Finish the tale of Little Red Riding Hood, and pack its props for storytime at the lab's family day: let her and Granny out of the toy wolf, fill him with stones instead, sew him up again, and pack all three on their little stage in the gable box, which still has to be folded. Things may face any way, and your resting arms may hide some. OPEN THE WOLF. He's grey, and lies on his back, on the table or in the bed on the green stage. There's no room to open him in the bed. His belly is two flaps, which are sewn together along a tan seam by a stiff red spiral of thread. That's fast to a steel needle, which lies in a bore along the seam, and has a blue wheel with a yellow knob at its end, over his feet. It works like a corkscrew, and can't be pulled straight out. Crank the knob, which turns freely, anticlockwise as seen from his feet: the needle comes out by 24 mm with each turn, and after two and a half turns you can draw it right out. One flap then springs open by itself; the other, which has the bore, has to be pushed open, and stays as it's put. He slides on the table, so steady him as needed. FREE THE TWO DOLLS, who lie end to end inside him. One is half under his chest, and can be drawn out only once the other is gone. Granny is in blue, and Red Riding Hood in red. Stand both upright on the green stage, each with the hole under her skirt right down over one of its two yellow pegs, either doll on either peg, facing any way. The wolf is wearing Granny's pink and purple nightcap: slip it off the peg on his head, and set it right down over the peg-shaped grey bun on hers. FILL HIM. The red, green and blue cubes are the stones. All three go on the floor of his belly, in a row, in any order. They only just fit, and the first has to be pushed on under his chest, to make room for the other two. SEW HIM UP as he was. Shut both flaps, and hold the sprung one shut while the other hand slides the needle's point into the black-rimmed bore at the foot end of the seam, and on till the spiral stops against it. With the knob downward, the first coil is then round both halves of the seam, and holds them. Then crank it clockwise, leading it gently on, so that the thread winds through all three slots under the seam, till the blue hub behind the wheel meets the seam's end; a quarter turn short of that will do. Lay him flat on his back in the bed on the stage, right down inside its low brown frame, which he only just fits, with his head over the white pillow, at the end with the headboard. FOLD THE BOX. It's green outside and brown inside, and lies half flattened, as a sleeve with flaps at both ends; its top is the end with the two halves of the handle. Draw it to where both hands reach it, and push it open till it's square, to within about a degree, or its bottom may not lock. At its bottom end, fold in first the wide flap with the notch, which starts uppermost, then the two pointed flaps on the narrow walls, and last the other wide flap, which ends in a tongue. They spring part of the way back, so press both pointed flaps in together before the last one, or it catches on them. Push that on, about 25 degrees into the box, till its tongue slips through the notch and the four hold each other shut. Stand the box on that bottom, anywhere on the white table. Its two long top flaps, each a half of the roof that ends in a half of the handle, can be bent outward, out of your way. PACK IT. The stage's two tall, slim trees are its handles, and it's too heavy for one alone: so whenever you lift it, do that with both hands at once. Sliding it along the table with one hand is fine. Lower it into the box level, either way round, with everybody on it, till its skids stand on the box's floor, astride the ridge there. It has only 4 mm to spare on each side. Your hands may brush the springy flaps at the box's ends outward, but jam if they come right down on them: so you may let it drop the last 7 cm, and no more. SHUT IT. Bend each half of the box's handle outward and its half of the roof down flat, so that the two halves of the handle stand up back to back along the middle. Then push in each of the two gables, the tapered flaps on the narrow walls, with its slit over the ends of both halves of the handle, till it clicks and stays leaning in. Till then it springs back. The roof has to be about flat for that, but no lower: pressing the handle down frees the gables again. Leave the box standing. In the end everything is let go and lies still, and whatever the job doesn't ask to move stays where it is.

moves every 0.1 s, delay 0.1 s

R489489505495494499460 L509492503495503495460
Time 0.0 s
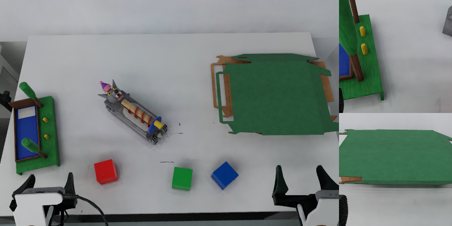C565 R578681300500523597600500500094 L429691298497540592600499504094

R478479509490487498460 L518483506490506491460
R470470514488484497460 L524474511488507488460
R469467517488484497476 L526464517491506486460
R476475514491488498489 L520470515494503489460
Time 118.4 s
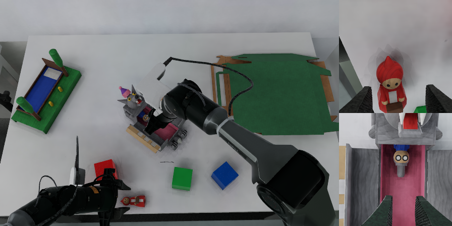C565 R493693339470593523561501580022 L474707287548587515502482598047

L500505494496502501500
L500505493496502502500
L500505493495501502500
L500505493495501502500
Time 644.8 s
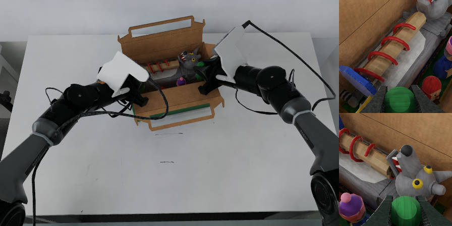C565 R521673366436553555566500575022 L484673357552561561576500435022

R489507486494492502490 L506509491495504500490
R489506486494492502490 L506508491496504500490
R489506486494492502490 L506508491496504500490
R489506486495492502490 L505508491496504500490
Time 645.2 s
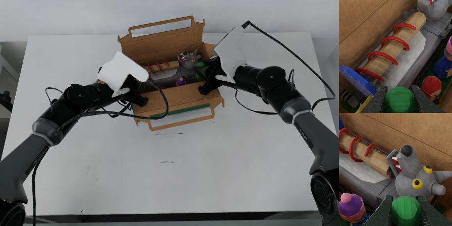C565 R521674366436554555566501575022 L484674357551561560576499436022

R489505486495492502490 L505508492496504500490
R489505486495492502490 L505508492496504500490
R489505486495492502490 L506508491496504500490
R489505486495492502490 L506508491496504500490
R489505485495492502490 L506507492496504500490
R489505486495492502490 L505507492496504500490
R489505486495493502490 L505507492496504500490
R490505486495493502490 L506507491496504500490
R490505486495493502490 L506507491496504500490
R490505486495493502490 L505507492496504500490
R490504486495493502490 L506507492496504500490
R490505486495493502490 L506507492496504500490
R491505486495493502490 L506507492496504500490
R491504487495493502490 L505507492496504500490
R491504486495493502490 L505507492496504500490
R490504486495493502490 L505506492496504500490
R490504486495493502490 L506506492496504500490
R490504486495493502514 L506506492497504500514
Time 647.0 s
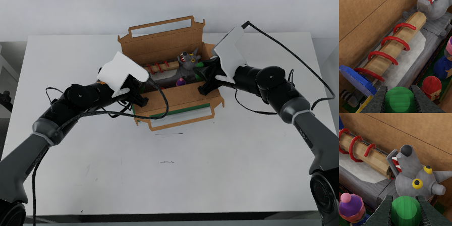C565 R521674366436554555566501575022 L484674357551561560577499436022

R490503486496493502511 L505506492497504500511
R491503487496492501508 L506506492497505500508
R495515488498491496500 L507506490496505499500
R499524490498492493500 L507506490496505499500
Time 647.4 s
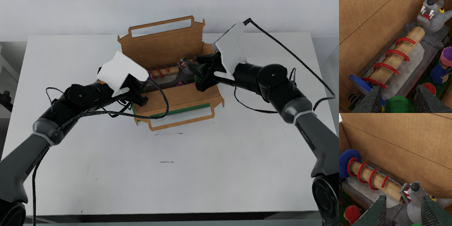C565 R518668365432549555566508575032 L483674357550561561577500436032

R500526490498492492500 L507506490496505499500
R500526490498492492500 L507506490496505500500
R500526490498492492500 L507507490496505500500
R500526490499491492500 L507507490496505500500
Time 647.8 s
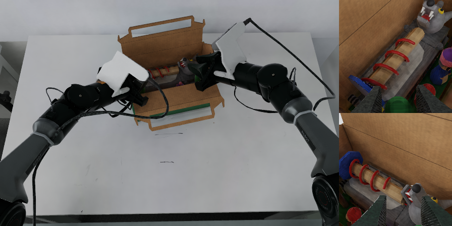C565 R518668365432549555566509574032 L483674357551561561577500436032

R500526490499491492500 L507507490496505500500
R500526490499491492500 L507506489496506500500
R500526490499492492500 L507506489496506500500
R500526490499491492500 L507507489496506500500
R500526490499491492500 L507507489495505499500
R500526490499491492500 L508507489495506499500
R500526490499491492500 L508506489495506499500
R500526490499491492500 L508506489496506500500
R500527490499491491500 L508506488496506499500
R500527490499491491500 L508506488496506499500
R500526490499492492500 L508506489495506499500
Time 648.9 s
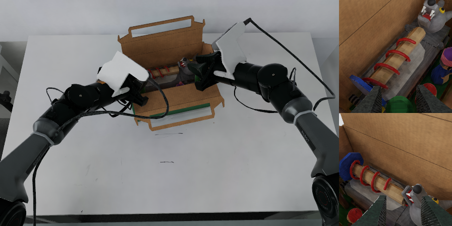C565 R517668365431548555566510574032 L483674358550561561577500436032

R500527490499491491500 L508506488495506499500
R500527490499491491500 L508506488495506500500
R500527490499491492500 L508506488495506500500
R500527490499491491500 L508506488495506499500
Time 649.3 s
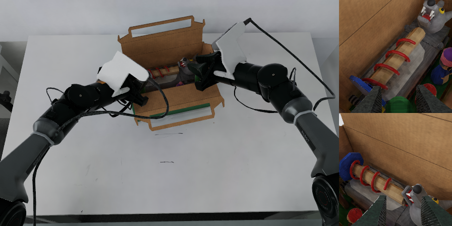C565 R517668365431548555566510574032 L483674358550561561577500436032

R500526490499491491500 L508506489496506499500
R500527490498492492500 L509505488496506499500
R500527490499491491500 L509506488496506499500
R500527490499491491500 L508506488495506499500
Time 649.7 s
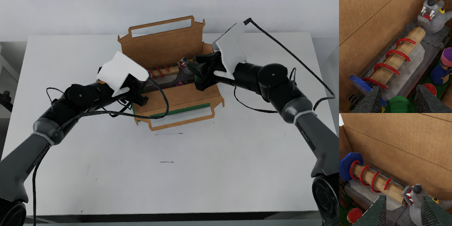C565 R517668365431548555566510574032 L483674358550561561577500436032

R500527490499491491500 L507506489495505499500
R501527490499491491500 L508506488495505499500
R500527490499491491500 L508506488495506500500
R501525492499493492500 L508506488496506500500
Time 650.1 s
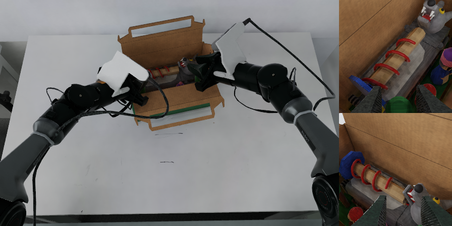C565 R517668365431549554565509575032 L483674358550561561577500437032

R501524493498494493500 L507506489496506500500
R501524493498494493500 L508506489496506500500
R501524493498494493500 L508505489496506499500
R501523493498494494500 L508505489496506499500
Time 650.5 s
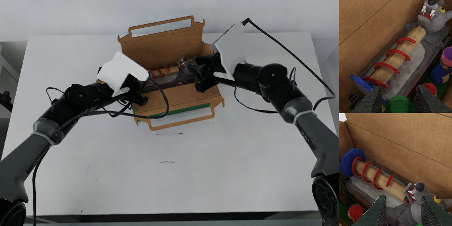C565 R517668365431549553565508576032 L483674358550561561577500437032

R501523493498494494500 L507506489496506499500
R501523493498494494500 L508506488495506499500
R501523493498494494500 L508506488495506500500
R501523494498494494500 L508506488495505499500
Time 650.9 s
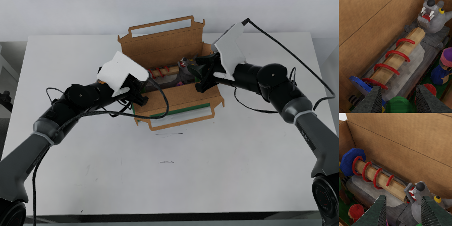C565 R517668365431549553564508576032 L483674358551561561577500436032

R501523494498494494500 L508506488495506499500
R501523494498494494500 L508506489496506499500
R502523494499495494500 L508506489496506499500
R502522494499495494500 L508506488496506499500
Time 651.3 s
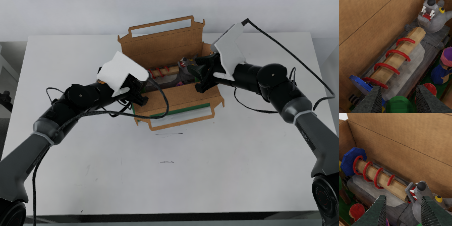C565 R517669364431550552564508576032 L483674358550561561577500436032

R502519495499495494500 L508506488495506500500
R502517495498496495500 L508507488495506500500
R502517495498496496500 L508506488495506500500
R502515496499497496500 L508506489496506499500
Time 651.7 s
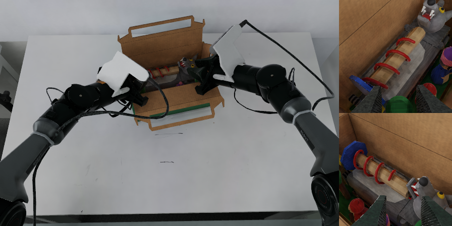C565 R517670364431551551563507578032 L483674358550561561577500436032

R502515496499497496500 L508506489496506499500
R502514497498497497500 L508506488496506499500
R502514497498497497500 L508506488495505499500
R502515497499497497500 L508506488495505499500
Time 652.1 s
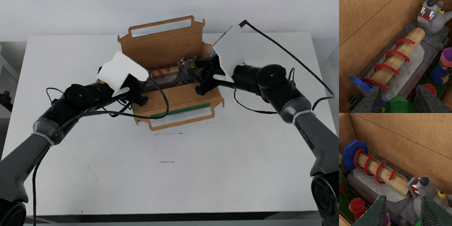C565 R517670364431551551562507578032 L483674358551561561577500436032

R502514497499497496500 L508507488495506500500
R502514497499498496500 L507506489496506500500
R505503496499498497500 L505494488496505500500
R509494496499499496500 L503482487497504499500
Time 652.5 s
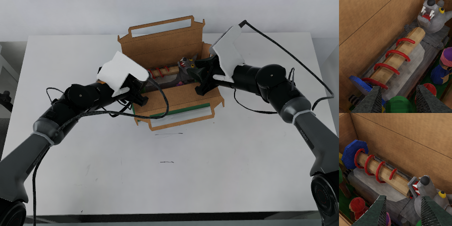C565 R517671364431551551562507578032 L483674358550561561577500437032

R510484496500499497500 L501472485497504499500
R511477496501499497500 L500466484498505499500
R512475495501499497500 L496464481497504499500
R514475494501500497500 L493463479497504500500
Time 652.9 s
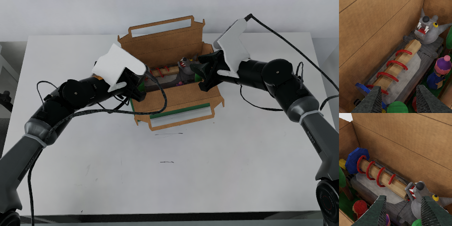C565 R519663363431551551563507578032 L483664356551560562577500436032

R522470488 L486460471496503500493
R530465483500500498500 L480459464496503500493
R531479491500502498468 L483488465496506500471
R527497500501504498468 L489517468496509500474
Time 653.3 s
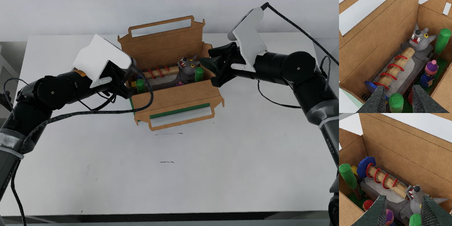C565 R525650358430551551562507578024 L477650350552559562577499436019

R524511508501506497483 L495540471496512500489
R518516509501505497500 L500535478496510500500
R517524516502507497500 L502534479497511499500
R518530522503509498500 L501535478498512497500
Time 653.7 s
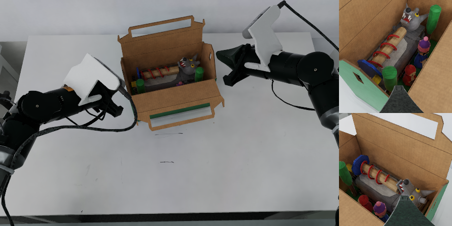C565 R531649358433550554565506576000 L474657343556559558572499431000

R520534526503510498500 L501539477499513497500
R518532523502508498500 L504532479498512497500
R516531521501508497500 L506526480498511496500
R515529519501507497500 L507523480497511495500
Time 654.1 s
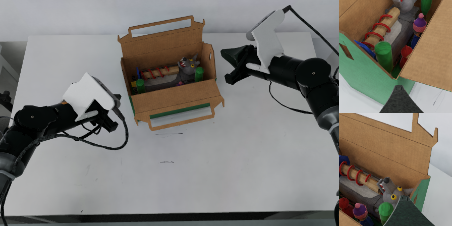C565 R534654363437547561571504570000 L471667339559558556567502426000

R514528517501506497500 L509523480497511495500
R513527515500505497500 L510520481497511495500
R511526512500505497500 L512518481496511494500
R510524510499504497500 L513515482495510494500
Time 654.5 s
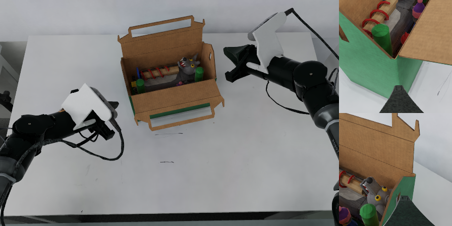C565 R537658367440545566575503566000 L468673338560557556565506424000

R510523508499503496500 L514513482495510493500
R509522507499502496500 L515512482494510492500
R509523507499502496500 L515511481494511492500
R509523507499502496500 L516510481495511492500
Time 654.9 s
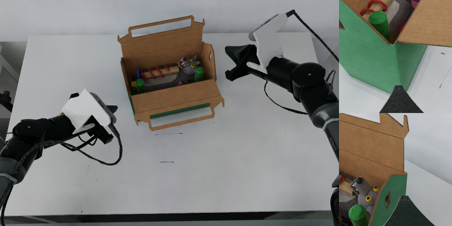C565 R538660369442545568577502564000 L467677337560558556564507423000

R507521505499502496500 L516507482495510492500
R506519503498501497500 L517504483495510491500
R505518501498500497500 L518502484494509491500
R504517500498500496500 L518502483494509491500
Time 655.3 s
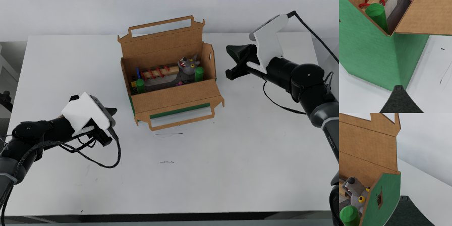C565 R539661371444544570578502562000 L467679336560558555563508423000

R504517500498500496500 L518502483494509491500
R505517500498500496500 L518502483494509491500
R504517500498499496500 L518501483494509491500
R504517500498499496500 L518501483494509491500
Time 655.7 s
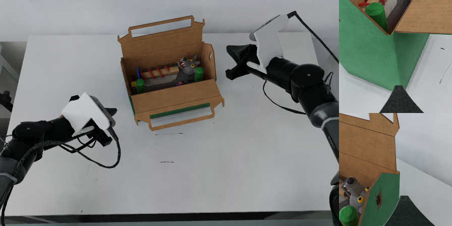C565 R539661371444544570579502562000 L467679336560558555563508423000

R503517500498499496500 L518501484494509491500
R504516500498499496500 L518501484494509491500
R504516500498499496500 L518501483494509491500
R504516500498499496500 L518501483494509491500
R504517500498500496500 L518501484494509491500
R504516501498500496500 L518501484494509491500
R504514500498499496500 L518501483494509491500
R503512500499499497500 L518501484494509491500
R503511500499499497500 L518501484494509491500
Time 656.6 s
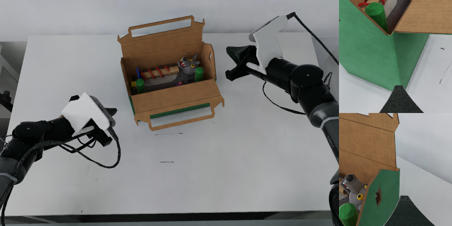C565 R539662371444545570579502562000 L467679336560558555563508423000

R503511500499500497500 L518501483494509491500
R503511500 L518501483494509491500
R503511500 L518501484494509491500
R502511499 L518501484494509491500
R502511499 L518501483494509491500
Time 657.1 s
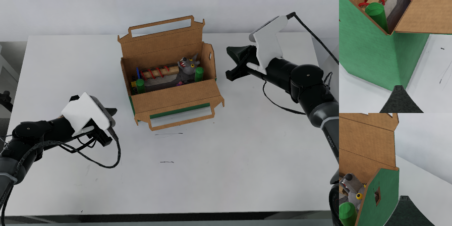C565 R539663371444545570579502562000 L467679336560558555563508423000

R502509500 L518501483494509491500
R502508500 L518501484494509491500
R502507500 L518501484494509491500
R502507500 L517501484494509491500
R502507500 L516500485494508492500
R502507500 L517500485494508492500
R502507500 L517500484494509492500
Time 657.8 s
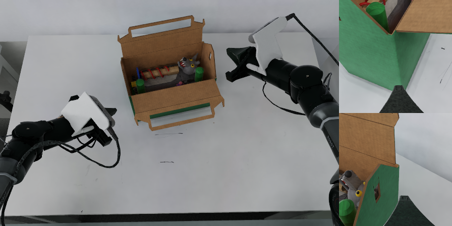C565 R540663371444546569578501562000 L466679336560558555563508423000

R502507500 L517500485495509492500
R501506500 L518500485495509492500
R501503500 L518500485495509492500
L517500485495509491500
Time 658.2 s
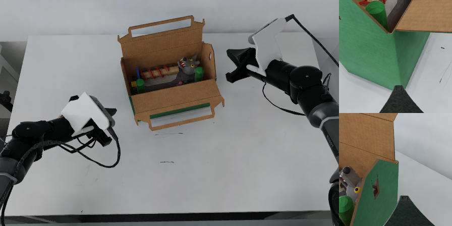C565 R540665371445547569578501562000 L466679336560558555563508423000

L517500485495509491500
L518500485495509492500
L519500484495509491500
L519500484494509491500
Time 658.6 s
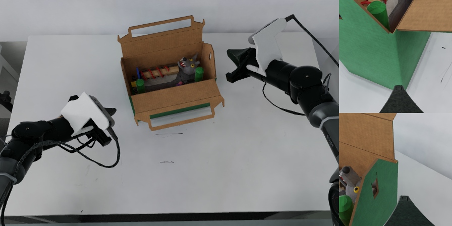C565 R540665371445547569578501562000 L466679336560558555563508423000

L518500484494509491500
L519500484494509491500
L519500484495509492500
L518500484495509492500
L518500484495509492500
L518500484495509492500
L518500484494509491500
L518500484494509491500
L517500485495508492500
L516500486495508493500
L516500486495508493500
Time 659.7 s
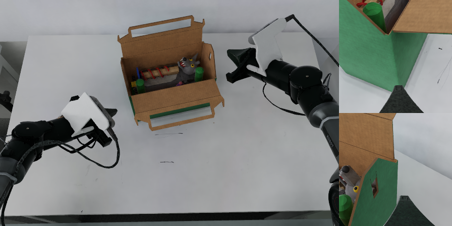C565 R540665371445547569578501562000 L467679336561558554562507422000

L516500486495508493500
L516500486495508493500
L515500486495507493500
L514499488496507493500
L512499489497506494500
L512500489497506494500
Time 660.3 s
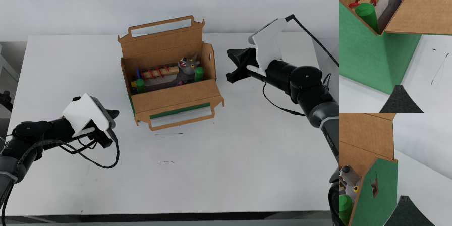C565 R540665371445547569578501562000 L468679335564557552561504421000

L512499490497506495500
L511499490498505495500
L510498491498505495500
L510498491498505496500
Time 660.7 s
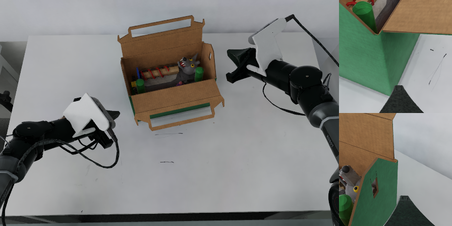C565 R540665371445547569578501562000 L468680334564557551561503421000

L510497491498505496500
L510497491498505496500
L509498491499505496500
L509497491499505496500
L509497491499505496500
L510497491498505496500
L510497491498505496500
L509497491498505496500
L509497491499505496500
L510497491499505496500
L510497491499505496500
L509497491498505496500
L509497491498505496500
L509497491499505496500
L510497491499505496500
L510497491499505496500
L509497491498505496500
L509497491498505496500
L509497491499505496500
L510497491499505496500
L510497491499505496500
L510498491498506496500
L511498490498506496500
L511498490498506495500
L511498490498506495500
L511498490498506496500
L511497491498506496500
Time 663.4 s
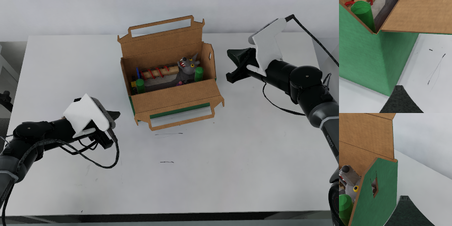C565 R540665371445547569578501562000 L469680334565557551560502420000

L510497491498505496500
L510497491499505496500
L510497491499506496500
L510497491499506496500
L510497491498505496500
L511497491498505496500
L510497491498505496500
L510497491499505496500
L510497491499505496500
L510498491499505496500
L510497491498505496500
L510497491498505496500
L510497491498505496500
L510497491499506496500
L510497491499506496500
L510497491499505496500
L510497491498505496500
L510497491498505496500
L510497491498505496500
L510497491499505496500
L510497491499506496500
L518496492499506496500
L525495493499507495500
L531494495499507494500
L531493497499507494500
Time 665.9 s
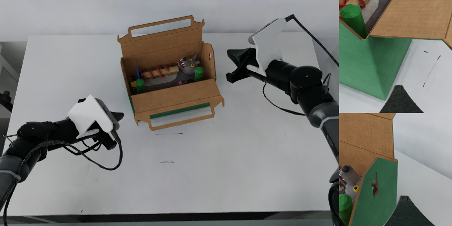C565 R540665371445547569578501562000 L472680334566557549559501419000

L531492498499506495500
L532491497499506495500
L532491497499506495500
L531490497499506494500
